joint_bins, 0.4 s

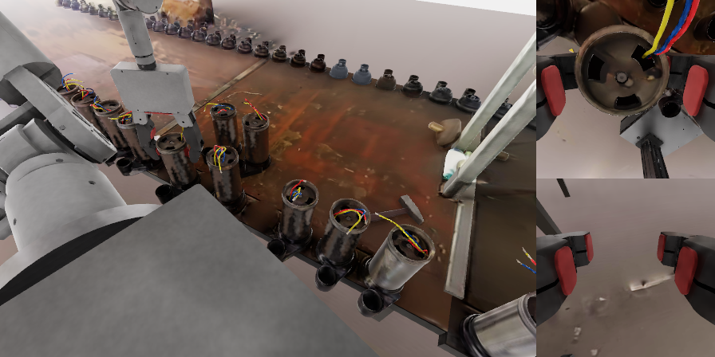R joints 68 -95 83 75 -66 -11 -116, 486 -427 -223, 75 -3 -66, -3 -100 2, 106. L joints -107 36 131 -111 -118 64 -37, 328 688 136, -2 0 -100, 62 -78 -1, 89. Torso joints 562. Base. Head 46 48. Camera 120 44 698, 46 48 -74, 72 -69 0

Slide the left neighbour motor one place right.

128 128 128 128 128 128 128 255 139 131 115 123 124 125 109 208 128 128 128 128 128 128
